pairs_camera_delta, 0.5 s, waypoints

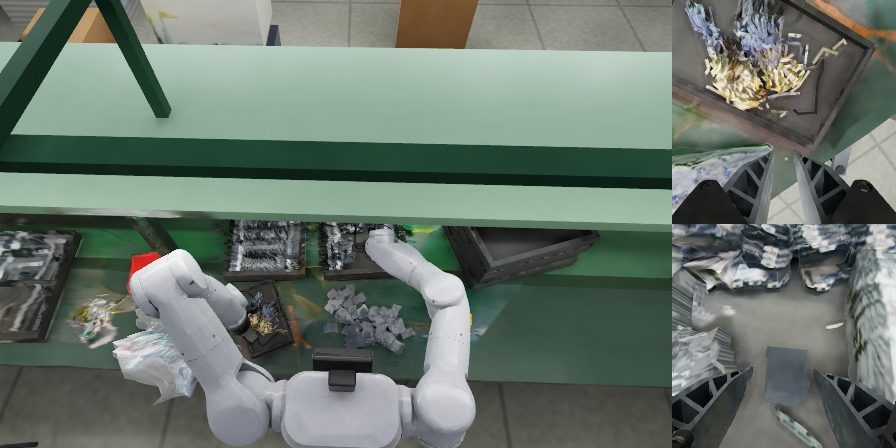R 120 90 1511, -8 10 99, 100 -5 9, 47. L -291 350 1284, 0 52 86, 75 56 -35, 15. Camera 1382, -1 -52 -86

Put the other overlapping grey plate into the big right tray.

R: position x=+5 y=-9 z=-57 rotation rx=+0.1 ry=+0.1 rz=-0.1 grip=+11 | L: position x=+0 y=+0 z=+0 rotation rx=+0.0 ry=-0.1 rz=+0.0 grip=+1
